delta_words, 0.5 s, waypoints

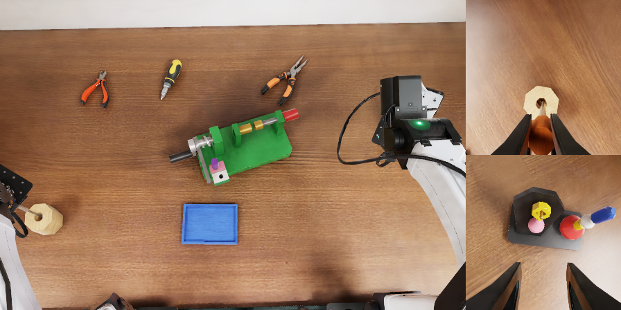R 357 723 322, 50 78 37, 81 -26 -53, 35. L -425 686 178, -42 87 24, 49 0 87, 14. Camera 883, 0 93 36, 100 1 0

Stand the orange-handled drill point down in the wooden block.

R right 0 tipaway 0 open 1 L left 1 down 16 near 2 ccw 1 tipright 1 close 14
